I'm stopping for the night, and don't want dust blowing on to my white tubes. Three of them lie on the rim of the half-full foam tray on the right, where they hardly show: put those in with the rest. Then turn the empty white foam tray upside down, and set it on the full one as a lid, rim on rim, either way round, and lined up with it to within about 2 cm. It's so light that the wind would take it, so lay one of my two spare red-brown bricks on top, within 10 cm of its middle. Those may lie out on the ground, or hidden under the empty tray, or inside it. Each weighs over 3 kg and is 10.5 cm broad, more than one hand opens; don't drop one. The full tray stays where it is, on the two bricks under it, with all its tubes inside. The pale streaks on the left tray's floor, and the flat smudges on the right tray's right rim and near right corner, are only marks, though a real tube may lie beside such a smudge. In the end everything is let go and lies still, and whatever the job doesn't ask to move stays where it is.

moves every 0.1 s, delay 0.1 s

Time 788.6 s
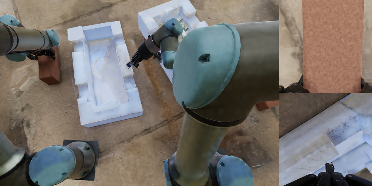C572 R479692351436576486480466408000 L353719377500600500597500523077

hold
L500495500
L500495499
L500495499
L500491501
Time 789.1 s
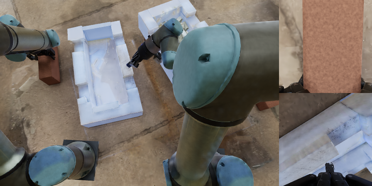C572 R479692351436576486480466408000 L353719376500600500597500523077

L500486501
L500482501
L500483501
L500483501
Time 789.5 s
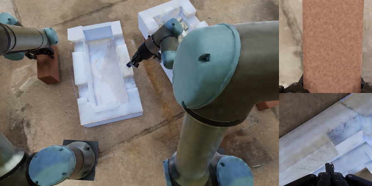C572 R479692351436576486480466408000 L353714376500600500597500523077

L500483501
L499482502
L499482502
L499482502
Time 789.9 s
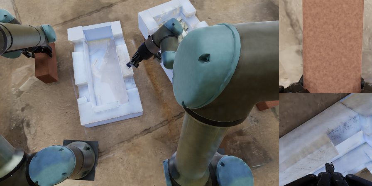C572 R479692351436576486480466408000 L353710376500600500597500523077

L499487502
L499492502
L499496502
L499496502
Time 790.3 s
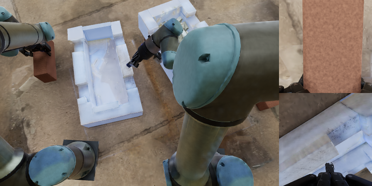C572 R479692351436576486480466408000 L353707376500600500597500523077

L499498502
L499499502
L499503502
L500507502
L500507501
L500506501
L500506501
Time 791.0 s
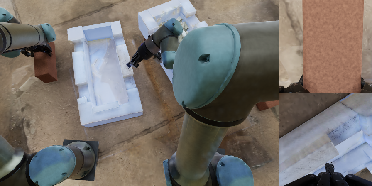C572 R479692351436576486480466408000 L353710376500600500597500523077

L500507501
L500506501
L500505500
L500504500
